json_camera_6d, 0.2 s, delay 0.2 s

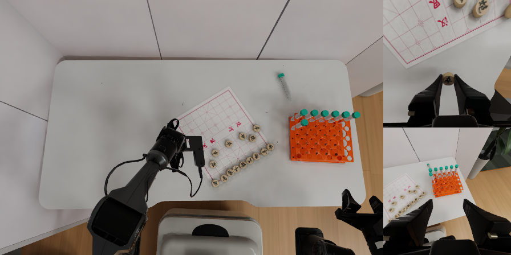R 442 185 642, 16 -56 81, 97 23 -3, 67. L -62 81 880, -2 23 97, 12 97 -23, 25. Camera 938, 0 -22 -98
{"right": {"position": [0.442, 0.185, 0.642], "rotation": [0.173, -0.795, -0.582, 0.972, 0.234, -0.032], "gripper": 0.067}, "left": {"position": [-0.062, 0.081, 0.880], "rotation": [0.993, -0.109, 0.046, 0.116, 0.967, -0.225], "gripper": 0.025}}

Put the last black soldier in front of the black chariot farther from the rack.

{"right": {"position": [0.442, 0.185, 0.642], "rotation": [0.174, -0.794, -0.583, 0.972, 0.235, -0.031], "gripper": 0.068}, "left": {"position": [0.035, 0.115, 0.884], "rotation": [0.995, -0.091, 0.041, 0.098, 0.970, -0.221], "gripper": 0.000}}
